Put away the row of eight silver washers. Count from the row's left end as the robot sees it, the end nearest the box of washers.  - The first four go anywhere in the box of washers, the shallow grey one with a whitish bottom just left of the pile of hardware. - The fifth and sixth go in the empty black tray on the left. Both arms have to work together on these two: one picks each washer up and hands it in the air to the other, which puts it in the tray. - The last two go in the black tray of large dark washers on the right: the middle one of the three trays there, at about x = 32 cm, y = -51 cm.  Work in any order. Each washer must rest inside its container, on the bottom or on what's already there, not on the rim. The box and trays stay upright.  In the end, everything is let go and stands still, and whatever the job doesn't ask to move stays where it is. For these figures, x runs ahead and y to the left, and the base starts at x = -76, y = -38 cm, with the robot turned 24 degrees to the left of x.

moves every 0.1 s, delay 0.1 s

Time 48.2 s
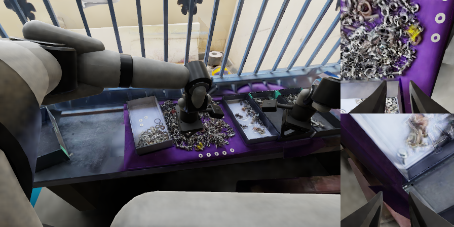C547 R599622343500600501547499588032e619542264 L512620340501600507520506402028e451533306

L530502473495503501500
L523501481497503500500e519498505
L516513485497502501500e517500504
L512520490
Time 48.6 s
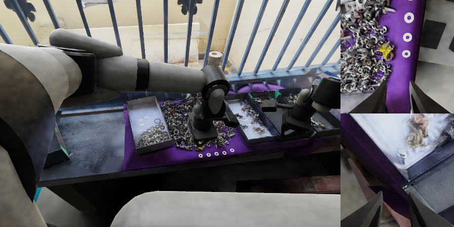C547 R599622343500600501547499588032e619542264 L522621332502600501517501401028e456536308

L512524487
L510518484496501500500
L504515493e509500501
L500516497e508498501
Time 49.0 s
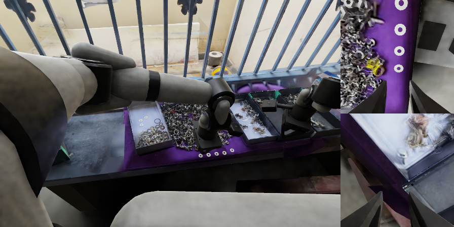C547 R599622343500600501547499588032e619542264 L525629329500600501517501401028e461541309

L500514497
L502510497
L501507497
L500508497
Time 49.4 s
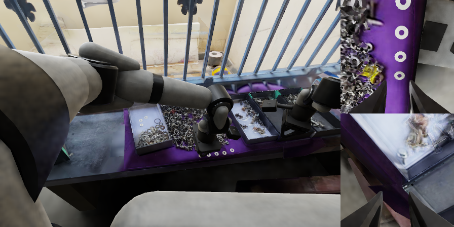C547 R599622343500600501547499588032e619542264 L525633329500600501517501401028e463541309

L500509498
L500510497
L500507497
L501505497
